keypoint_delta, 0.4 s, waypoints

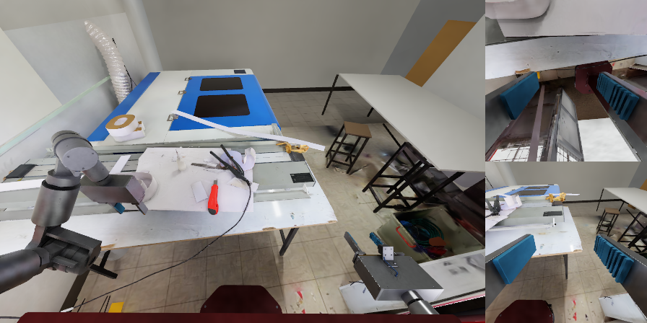R 384 543 206, -1 38 93, 100 1 0, 74. L -382 529 293, 1 100 0, 100 -1 -4, 74. Base. Camera 647, 0 70 71, 100 -1 0

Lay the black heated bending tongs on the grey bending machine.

R500500500500500500500500500 L500500500500500500500500500 B508493477
